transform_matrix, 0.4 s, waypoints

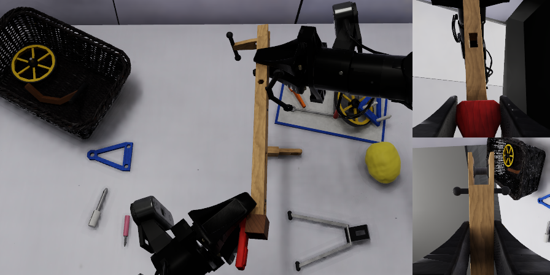R 422 -67 311, 32 89 -31, -13 -29 -95, 18. L 195 -32 333, 59 -78 19, 6 27 96, 35. Camera 28 14 931, 40 0 -92, 1 -100 0
right matrix: 0.936 -0.134 0.324 0.422 -0.350 -0.285 0.892 -0.067 -0.027 -0.949 -0.314 0.311; gripper: 0.018
left matrix: 0.803 0.063 0.593 0.195 0.557 0.274 -0.784 -0.032 -0.212 0.960 0.185 0.333; gripper: 0.035

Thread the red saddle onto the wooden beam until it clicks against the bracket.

right matrix: 0.932 -0.127 0.339 0.424 -0.362 -0.291 0.886 -0.070 -0.014 -0.948 -0.318 0.311; gripper: 0.000
left matrix: 0.779 0.066 0.624 0.190 0.591 0.258 -0.764 -0.024 -0.211 0.964 0.162 0.326; gripper: 0.000
